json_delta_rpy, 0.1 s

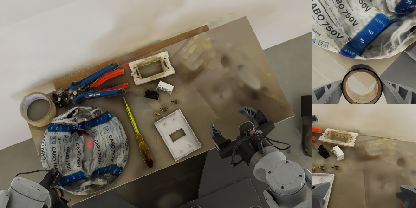R 261 -213 140, 81 11 -58, 15 -99 3, 79. L 247 272 76, 8 -9 -99, -74 -68 0, 40. Camera 119 40 1276, 21 -8 -97, -36 -93 0

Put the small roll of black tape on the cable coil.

{"left": {"position": {"x": 2.9, "y": -5.1, "z": 0.1}, "grip": 0.00}}
